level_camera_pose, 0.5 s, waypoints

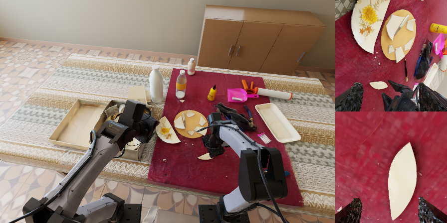R 222 772 367, -1 100 8, 33 8 -94, 58. L -52 585 384, 43 73 53, 46 -68 57, 56. Camera 820, 1 78 63, 100 -1 0
R555693342499600508533508406058 L487646346543573553546432557056

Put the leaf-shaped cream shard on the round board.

R557704339500600498532498405058 L487646346543573553545432557057
